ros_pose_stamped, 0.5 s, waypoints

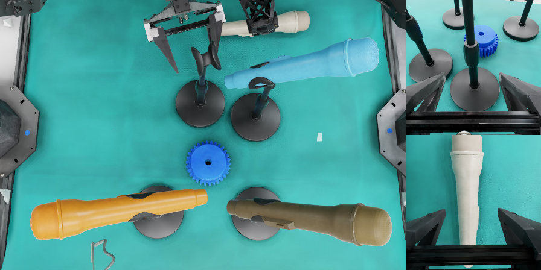R 254 -121 74, 1 -31 -95, -100 -10 2, 70. L 118 27 134, -88 -25 -40, -27 96 -1, 70. Camera -161 5 798, 20 1 -98, 1 -100 -1
right_pose: {position: {x: 0.2542, y: -0.1208, z: 0.0744}, orientation: {x: 0.733, y: -0.662, z: 0.108, w: 0.112}}
right_gripper: {position: 0.0695}
left_pose: {position: {x: 0.1183, y: 0.0270, z: 0.1342}, orientation: {x: 0.111, y: -0.831, z: 0.076, w: 0.540}}
left_gripper: {position: 0.0696}

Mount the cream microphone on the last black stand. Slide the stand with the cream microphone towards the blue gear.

right_pose: {position: {x: 0.2616, y: -0.1152, z: 0.0828}, orientation: {x: 0.734, y: -0.664, z: 0.107, w: 0.088}}
right_gripper: {position: 0.0702}
left_pose: {position: {x: 0.1161, y: 0.0255, z: 0.1283}, orientation: {x: 0.113, y: -0.828, z: 0.074, w: 0.544}}
left_gripper: {position: 0.0697}
